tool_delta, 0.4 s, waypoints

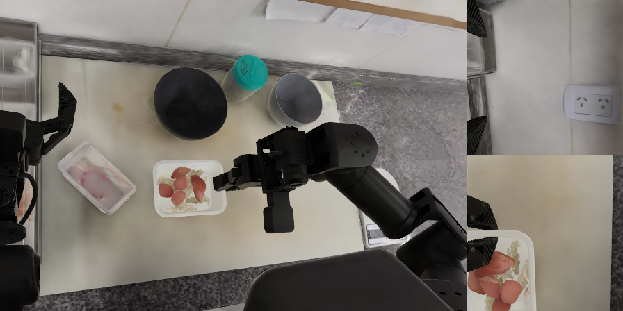R 337 816 199, -11 99 -2, -99 -11 -12, 8. L -63 686 333, 1 24 97, 100 -1 -1, 95. Camera 894, 39 87 29, 91 -41 0

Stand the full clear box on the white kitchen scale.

R498504497498499500492
